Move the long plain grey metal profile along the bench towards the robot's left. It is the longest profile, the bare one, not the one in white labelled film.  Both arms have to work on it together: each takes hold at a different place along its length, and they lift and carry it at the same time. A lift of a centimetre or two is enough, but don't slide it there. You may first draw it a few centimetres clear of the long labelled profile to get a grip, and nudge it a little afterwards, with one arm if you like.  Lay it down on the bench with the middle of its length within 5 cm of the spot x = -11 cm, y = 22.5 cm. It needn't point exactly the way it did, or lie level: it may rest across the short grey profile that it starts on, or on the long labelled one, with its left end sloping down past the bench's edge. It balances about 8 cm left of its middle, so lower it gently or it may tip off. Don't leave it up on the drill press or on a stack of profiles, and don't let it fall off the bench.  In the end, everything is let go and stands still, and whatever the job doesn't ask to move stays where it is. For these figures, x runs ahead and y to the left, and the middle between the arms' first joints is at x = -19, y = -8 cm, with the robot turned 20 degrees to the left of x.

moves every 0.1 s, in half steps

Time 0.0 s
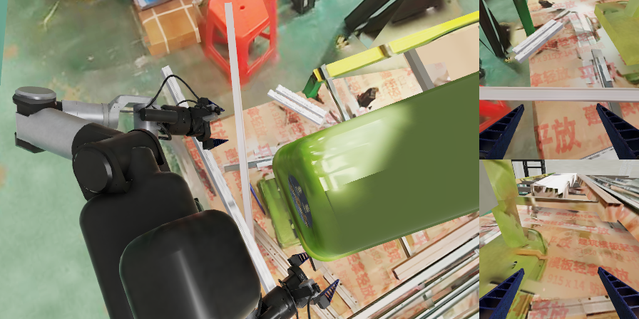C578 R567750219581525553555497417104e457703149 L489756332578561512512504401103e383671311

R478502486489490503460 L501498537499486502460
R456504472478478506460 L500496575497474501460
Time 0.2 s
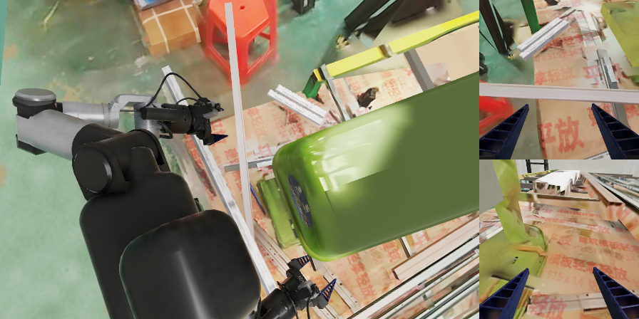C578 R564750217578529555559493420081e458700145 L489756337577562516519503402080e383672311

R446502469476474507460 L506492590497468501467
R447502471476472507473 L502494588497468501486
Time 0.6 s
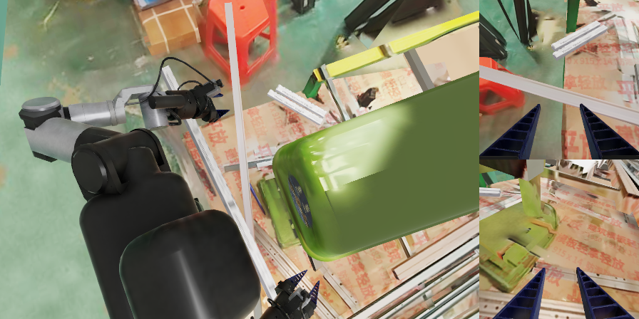C578 R554751211564544562574484435045e465686127 L489755354570563532541501409057e386680308

R460502474476474507500 L508494577497468501500
R464502474476474507500 L506496574497468501500
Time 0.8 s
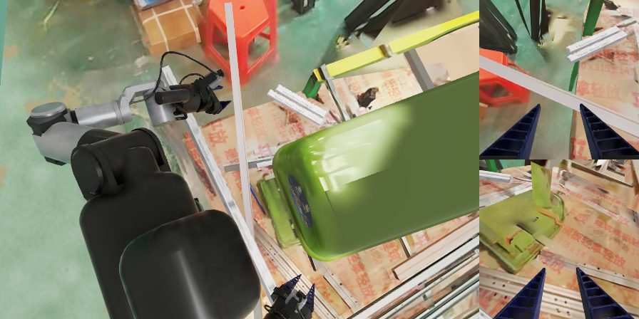C578 R550752208557552564580480444044e471679122 L490755362566564539552500414057e389686307

R469504474474474506500 L507496572497468501500
R469504477474474506500 L505498566497468501500
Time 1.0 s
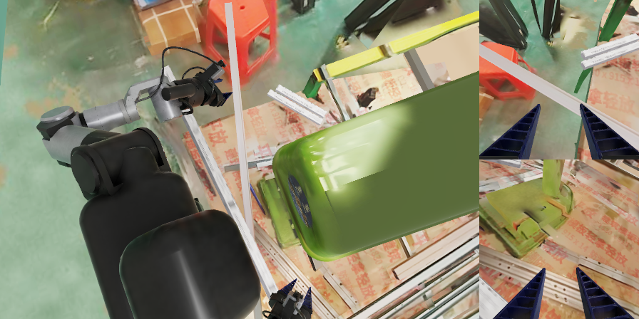C578 R547753205550559563586477454044e477672117 L490754369560565546561499421057e393691307

R474506477476474507500 L507498563497468501500
R476506478476472507500 L508500561497468501500
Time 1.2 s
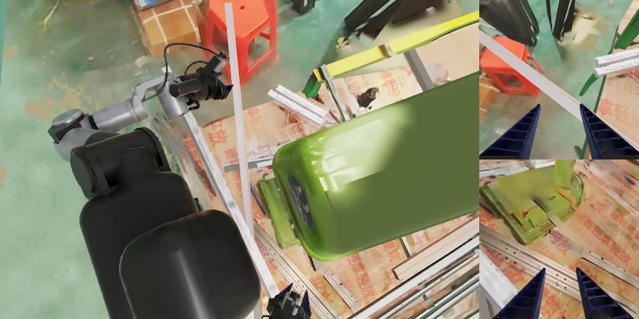C578 R544753202542566562590476464044e485665115 L490755375554566552570499429057e397697307

R480506478474472506500 L508500557497468501500
R481506481473474508500 L508500552497468501500
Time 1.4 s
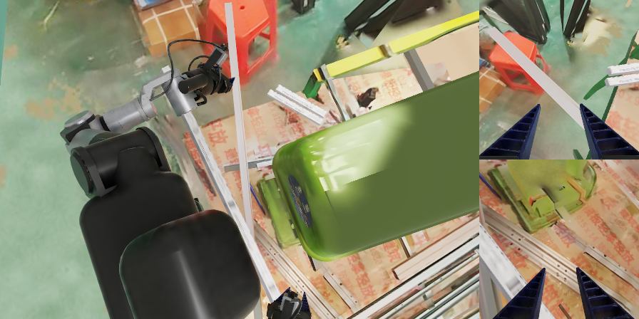C578 R542754200534573559594476475044e494659114 L491755381547567557578499438057e403701308

R484506482475474509500 L510502549497468501500
R488506484476472507500 L509502546497468501500
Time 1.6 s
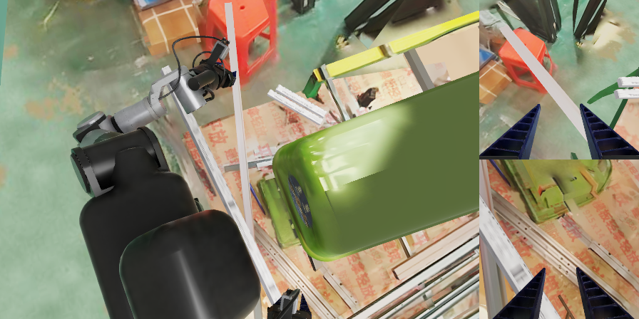C578 R541755198526579555596477487044e503653115 L491755386539568562585499447057e409705309

R493508483474472506500 L509504541496468500500
R495508484474472506500 L509506541496468500500
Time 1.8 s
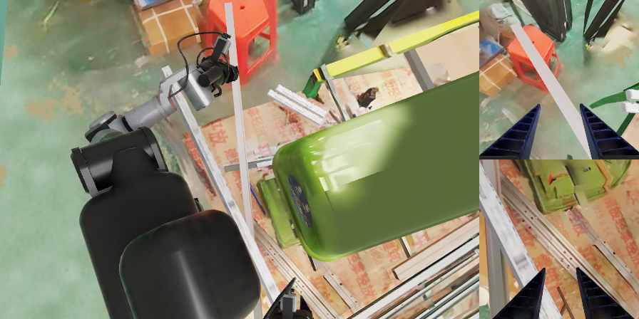C578 R540756196519585549598479499044e511650117 L492755390532569565591498458057e416708310

R500508487476474507500 L509508537497468501500
R503510486476474507500 L510508533496468503500
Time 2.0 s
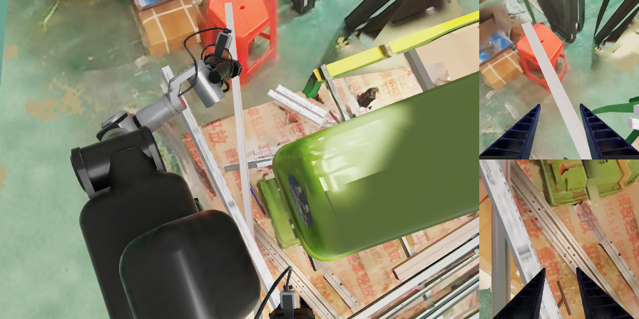C578 R539757194512590542598482510044e516649119 L492756394523569568595499469057e423710311

R510510485474474506500 L511510526495470502500
R513510489476474507500 L512510525496470500500
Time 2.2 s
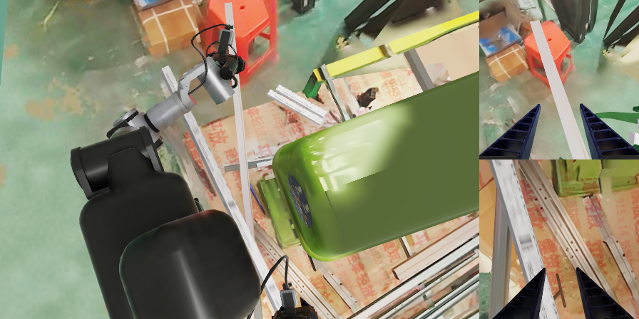C578 R540758193505594534597487522044e519651121 L493757397515571569598499480057e430712313

R517510493477474505500 L509512521495468502500
R521510491475476505500 L511512517496468503500
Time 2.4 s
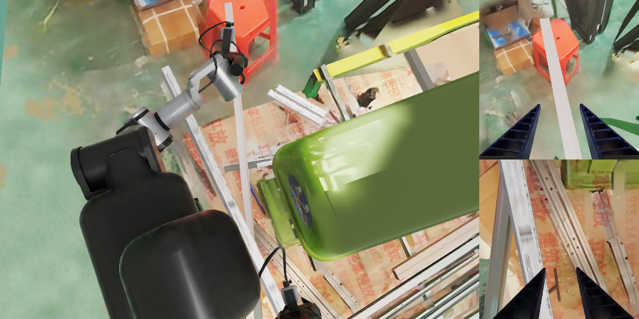C578 R541759191500597526594491532044e522656123 L494758400506571570600499492057e438712314

R522510494476476507500 L513512514496468503500
R525512495476476507500 L513514509495470502500
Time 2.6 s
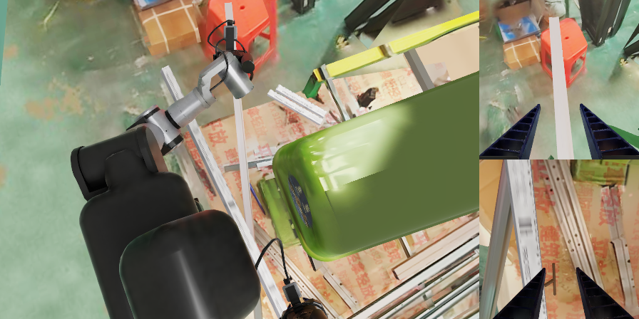C578 R543761191496599516591497541044e525661126 L495759401498572569600500504057e444712316

R517508498486486504500 L511508506497484501500
R506502501 L504504500
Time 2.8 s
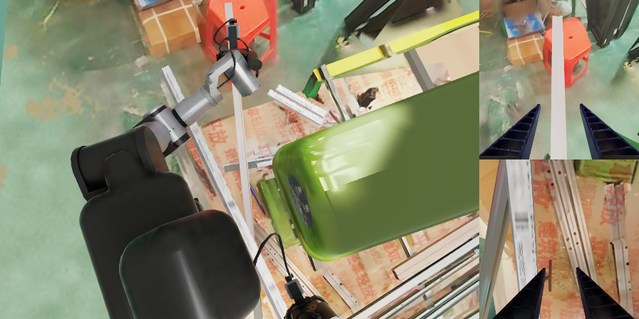C578 R545761191494599513590500544044e527664128 L496759402495573568600500508057e448711316

L498504499
hold
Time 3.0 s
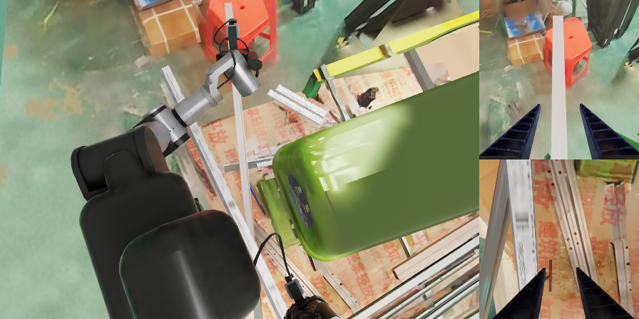C578 R545761191494599513590500544044e527664128 L495760402494573568600500508057e448711316

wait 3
L497524496491500500500
L497546494483498498500
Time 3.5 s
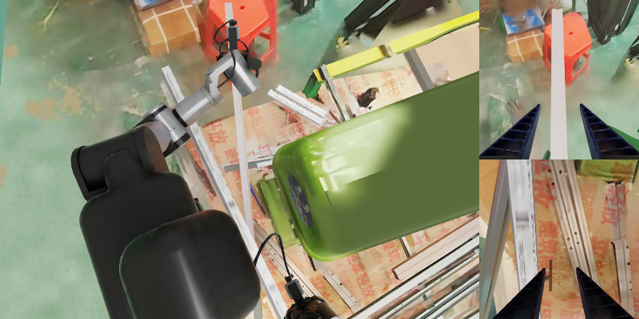C578 R545761191494599513590500544044e527664128 L496763401495576565600500508057e449711317

L493556496480498498495
L494554499480500498495
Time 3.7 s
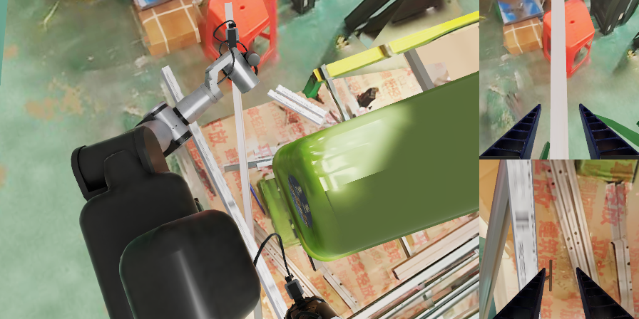C578 R545761191494599513590500544044e527664128 L495769400495581559600500508054e450710318

L496548500482498499494
L496540503487498500500
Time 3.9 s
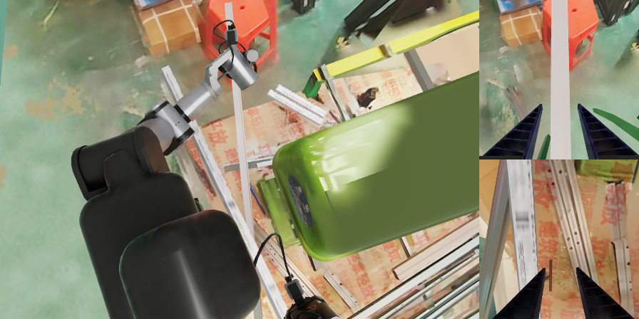C578 R545761191494599513590500544044e527664128 L495774400495584554600500509051e451709319

L499530502494500499495
L496526503
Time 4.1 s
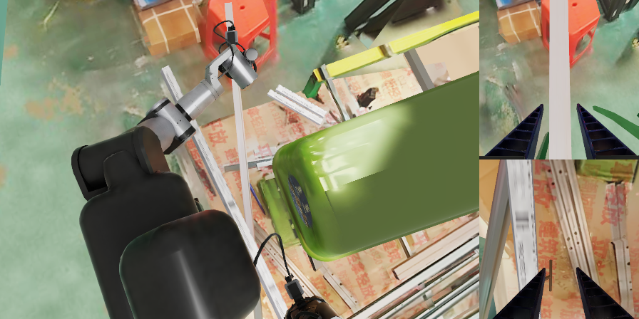C578 R545761191494599513590500544044e527664128 L495777400496585553600500509048e452709320

L499518502
L499514497
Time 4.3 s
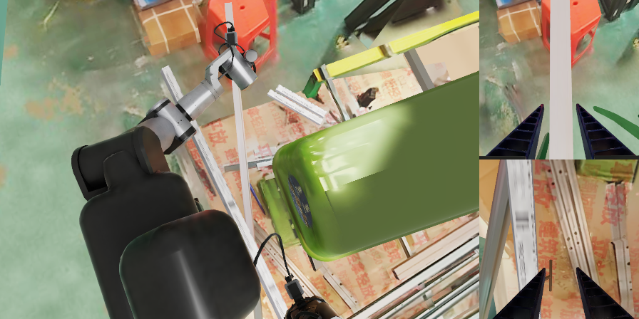C578 R545761191494599513590500544044e527664128 L495779400496585553600500509047e452709320

L501508498500500500493
L501506498500500500493
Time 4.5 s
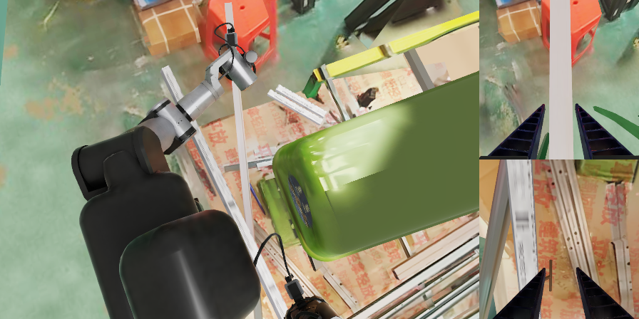C578 R545761191494599513590500544044e527664128 L495780400496585553600500509043e452709319

L500504500500500500460
L502502501500500500460
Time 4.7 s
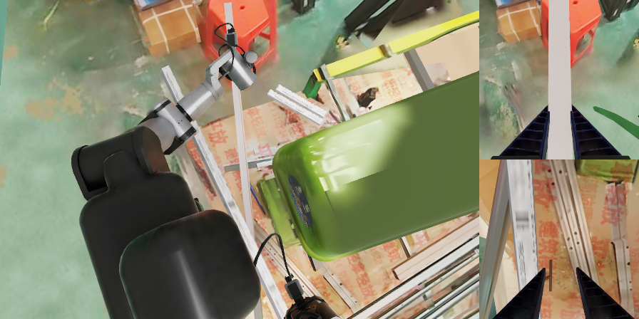C578 R545761191494599513590500544044e527664128 L495780400496585553600500509028e452709319

L500500500500500500474
L500500500500500500473
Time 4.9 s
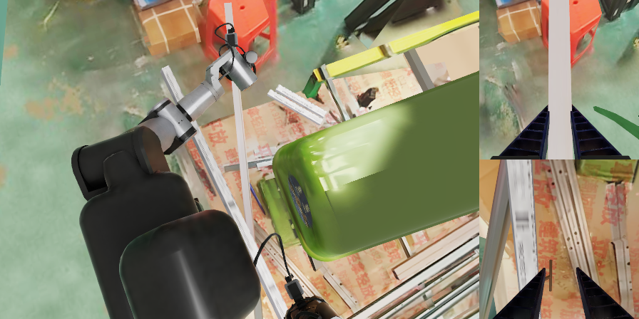C578 R545761191494599513590500544044e527664128 L495780400496585553600500509028e453709319

L500500500500500500473
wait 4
L500496500
L500492500
L495494509
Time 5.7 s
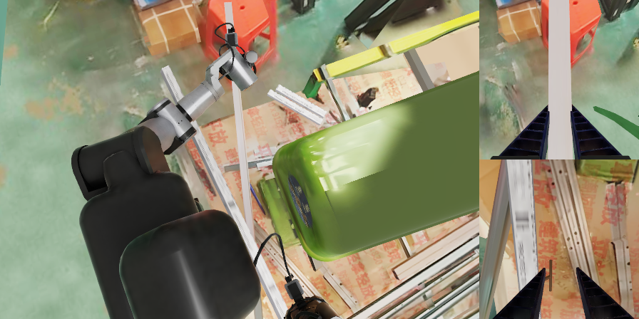C578 R545761191494599513590500544044e527664128 L495780400496585553600500509028e452709320

L493498517
L482498533500496500490
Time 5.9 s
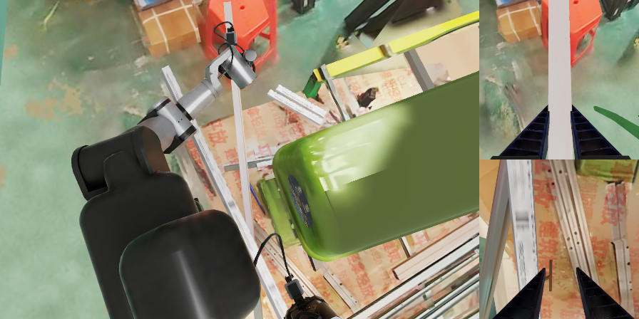C578 R545761191494599513590500544044e527664128 L494780401496585552600500509028e453708321

L477494547500494500490
L500500500500500500490
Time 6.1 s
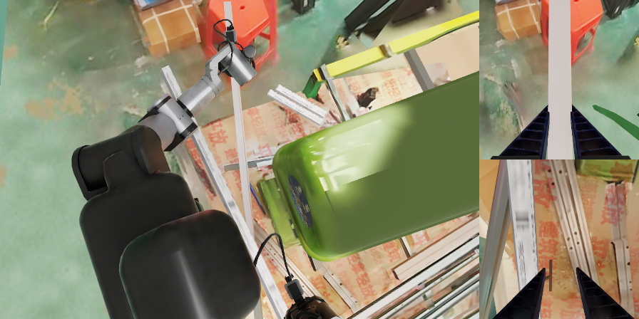C578 R545761191494599513590500544044e527664128 L494780403495586551599499510028e453707322

L500500500500500500490
L511506483
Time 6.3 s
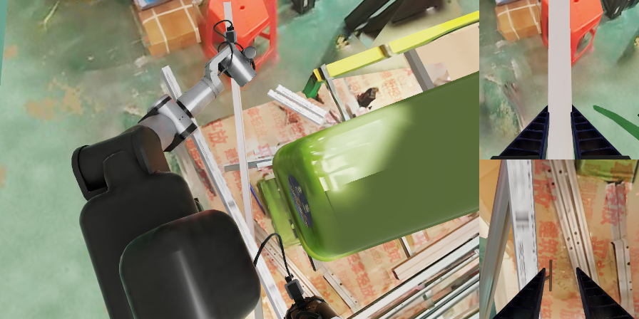C578 R545761191494599513590500544044e527664128 L494781401496586551600499509028e453707321

L502498496
L503498499
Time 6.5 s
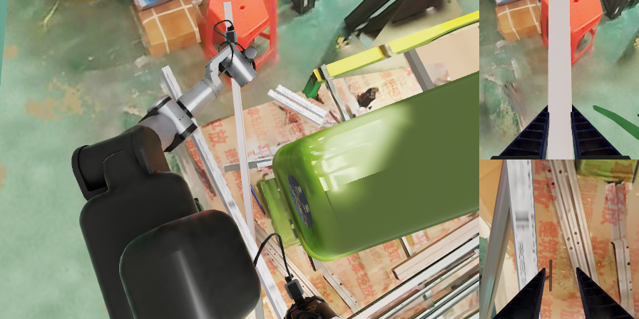C578 R545761191494599513590500544044e527664128 L494780401496586551600499510028e453707321

hold
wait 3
L500494500
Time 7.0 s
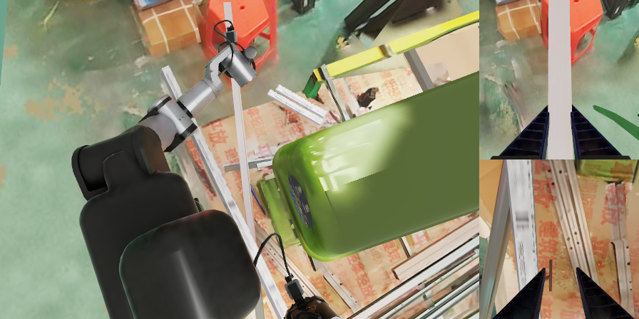C578 R545761191494599513590500544044e527664128 L494780401496586551600499510028e453707321

L500488500
L496490500500498500490
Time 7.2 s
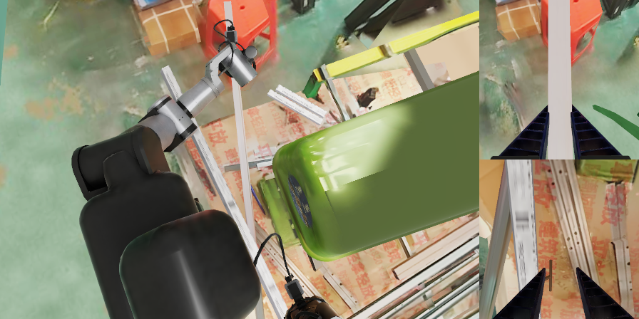C578 R545761191494599513590500544044e527664128 L495779401496586551600499510028e453708321

L490494501500496500490
L482496504500494500490
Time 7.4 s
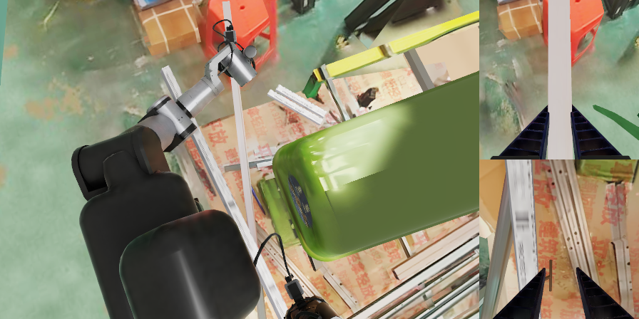C578 R545761191494599513590500544044e527664128 L493779401495586550599499511028e453708321

L478496506500492500490
L473498517500492500490
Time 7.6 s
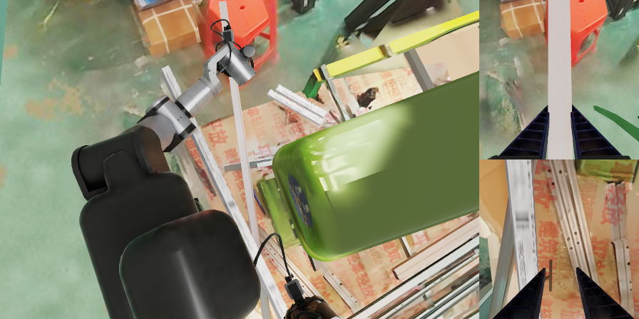C578 R545761191494599513590500544044e527664128 L491779401494586550599499514028e452708321

L469498528503492499490
L458498539502492501490
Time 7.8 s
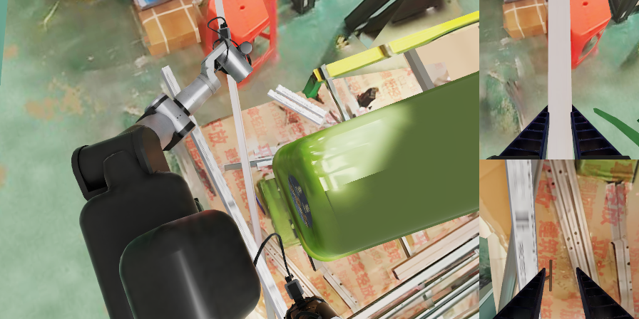C578 R545761191494599513590500544044e527664128 L488779404493586550599499516028e451707323

L451498544500492500490
L439496537502488501490
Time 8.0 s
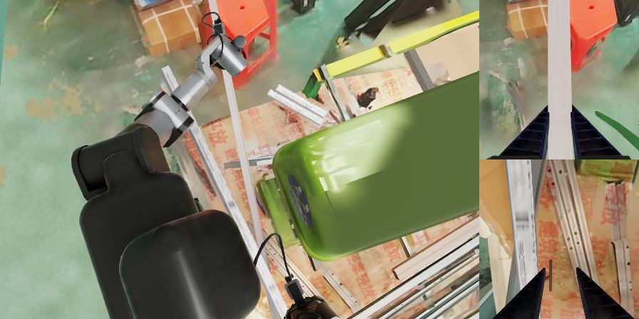C578 R545761191494599513590500544044e527664128 L483779408491586550598499520028e450706325

L432500525502486501490
L426504503499484502490
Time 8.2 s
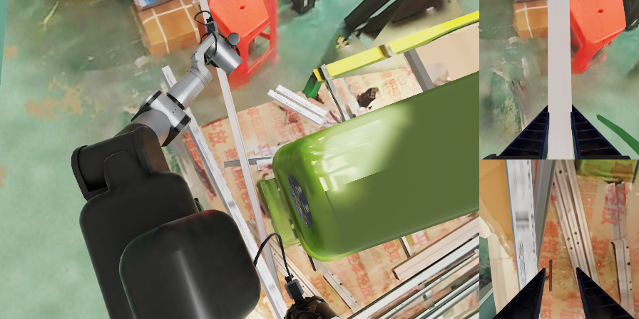C578 R545761191494599513590500544044e527664128 L477780409488586549597499525028e447706325

L426500494502484501490
L434500487502484501490
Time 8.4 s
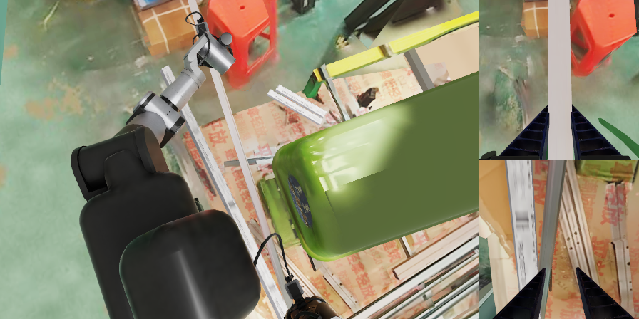C578 R545761191494599513590500544044e527664128 L470780408485586549595499531028e443707324

L439502483500486500490
L451500485500490500490
